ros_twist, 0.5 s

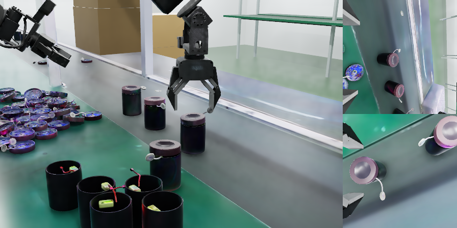R 545 -90 100, 0 1 -100, 94 -35 0, 82. L 360 324 159, 77 -23 -59, -27 -96 2, 107. Camera 83 -858 364, 44 85 -30, 89 -46 0

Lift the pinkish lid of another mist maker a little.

right_twist: {linear: {x: 0.002, y: -0.001, z: -0.036}, angular: {x: -0.01, y: 0.00, z: 0.01}}
right_gripper: {position: 0.073}
left_twist: {linear: {x: 0.000, y: 0.000, z: 0.000}, angular: {x: 0.00, y: 0.00, z: 0.00}}
left_gripper: {position: 0.107}
